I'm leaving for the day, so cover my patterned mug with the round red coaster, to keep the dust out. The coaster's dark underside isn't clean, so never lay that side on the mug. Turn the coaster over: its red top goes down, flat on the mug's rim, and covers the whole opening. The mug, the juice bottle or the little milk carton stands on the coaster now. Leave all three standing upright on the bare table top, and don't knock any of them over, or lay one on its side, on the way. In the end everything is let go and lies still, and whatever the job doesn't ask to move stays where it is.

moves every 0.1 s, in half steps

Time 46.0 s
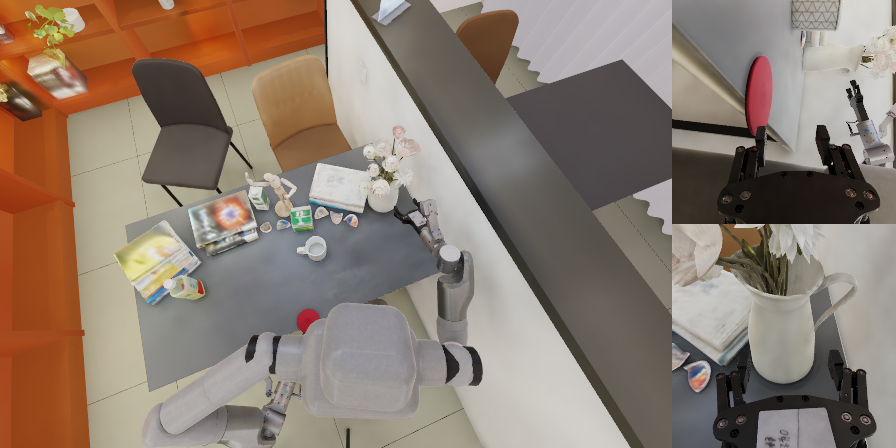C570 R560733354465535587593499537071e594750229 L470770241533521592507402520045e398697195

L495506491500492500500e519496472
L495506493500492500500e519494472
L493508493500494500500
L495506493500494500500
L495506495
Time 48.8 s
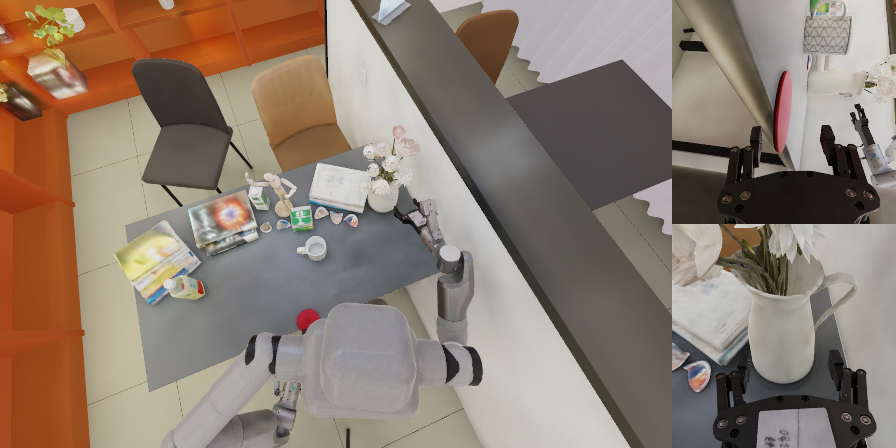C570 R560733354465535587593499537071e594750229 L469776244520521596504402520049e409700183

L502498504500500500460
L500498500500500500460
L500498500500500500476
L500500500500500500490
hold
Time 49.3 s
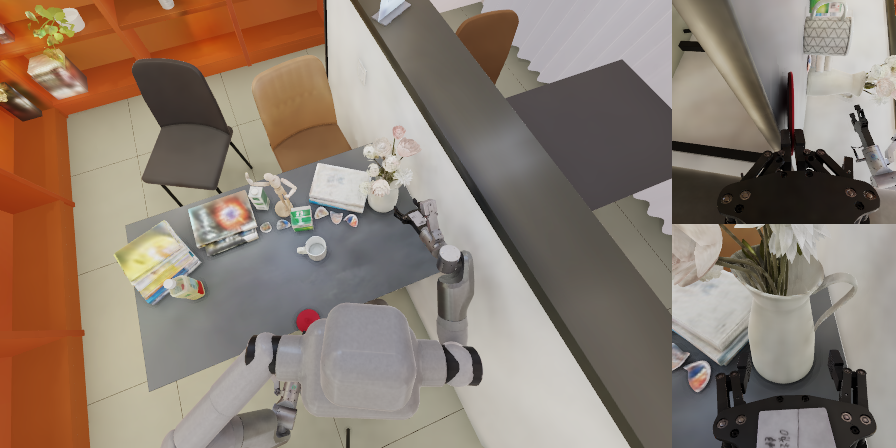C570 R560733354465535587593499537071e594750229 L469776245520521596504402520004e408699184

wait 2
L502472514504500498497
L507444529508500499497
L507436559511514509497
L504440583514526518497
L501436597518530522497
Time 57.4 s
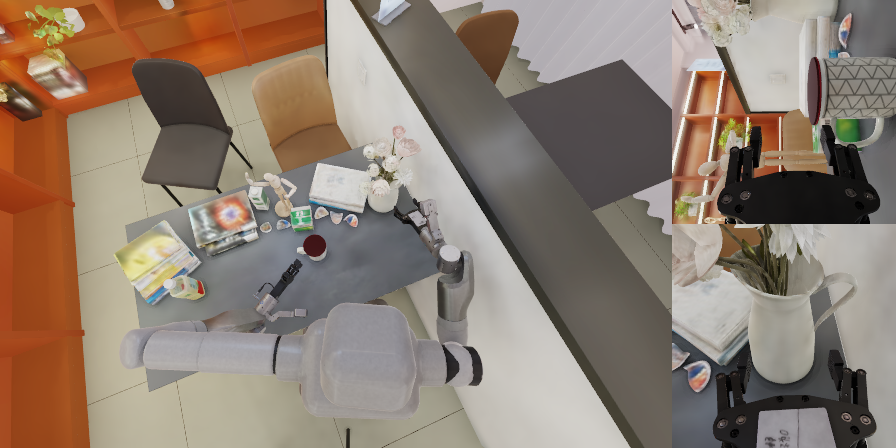C570 R560733354465535587593499537071e594750229 L465748303558499581500600501054e384682238

L480470465498502502515
L493496487498502502506
hold
hold
hold
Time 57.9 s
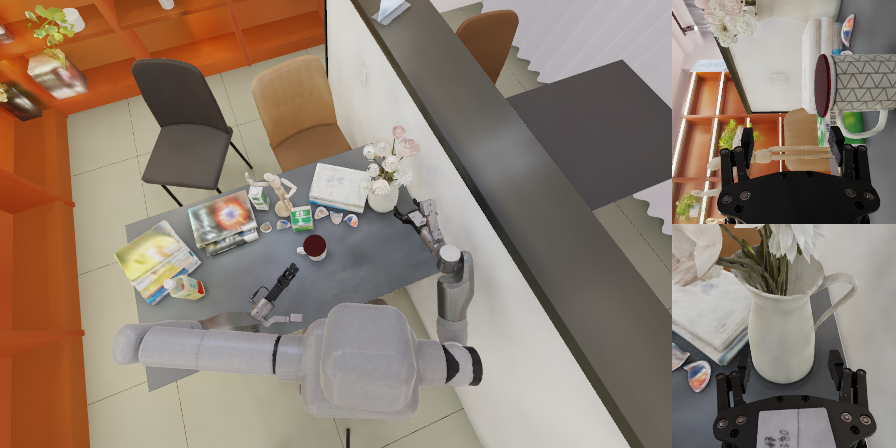C570 R560733354465535587593499537071e594750229 L463744299559500581499600500069e385675241

hold
hold
hold
hold
hold
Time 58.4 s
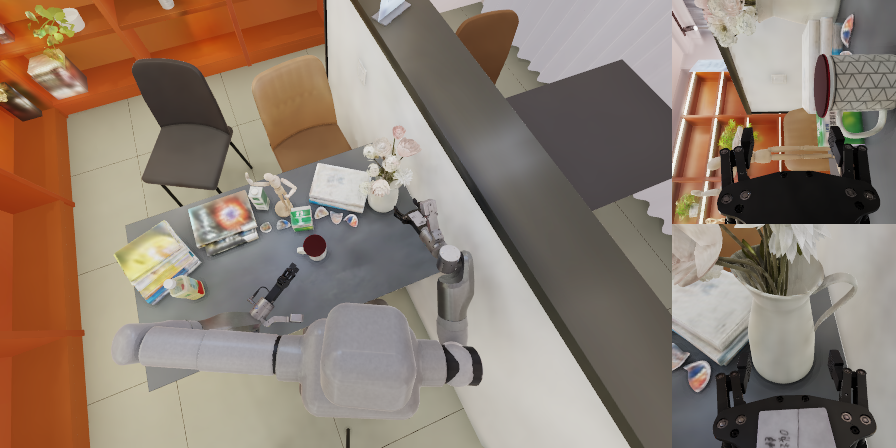C570 R560733354465535587593499537071e594750229 L463744299559500581500600500069e385675241

hold
hold
hold
hold
hold
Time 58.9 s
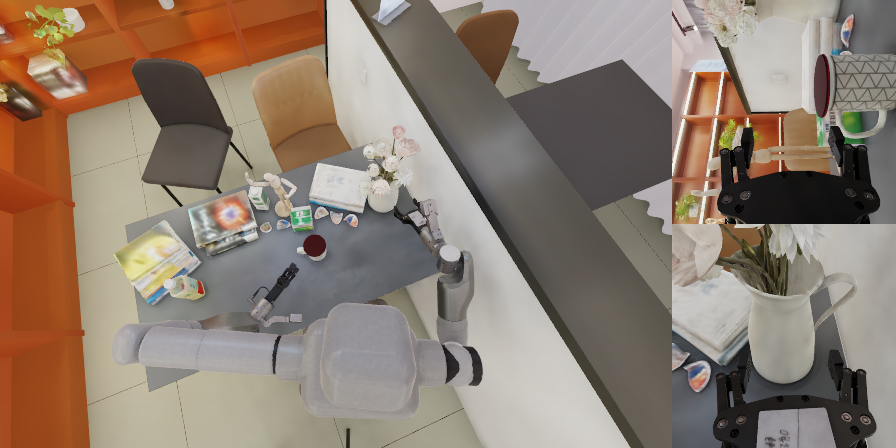C570 R560733354465535587593499537071e594750229 L463744299559500581500600500069e385675241

done
